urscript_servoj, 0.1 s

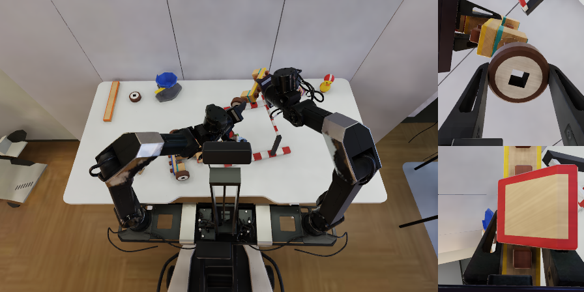R joints 28 103 -72 -5 -4 75, 422 -115 213, 82 36 -45, -27 -44 -86, 31. L joints -57 105 -63 -25 24 124, 325 -35 213, 82 -51 -26, 19 67 -72, 52. Camera -173 1 859, 47 3 -88, 3 -100 -2
servoj([0.4914, 1.7938, -1.2516, -0.0791, -0.0614, 1.3104]) # right
rq_move(173) # right
servoj([-0.9923, 1.8347, -1.1006, -0.4277, 0.4115, 2.1703]) # left
rq_move(118) # left

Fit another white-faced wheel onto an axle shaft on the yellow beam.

rq_move(255) # right
servoj([-1.0114, 1.8633, -1.1243, -0.4263, 0.4268, 2.1561]) # left
rq_move(225) # left
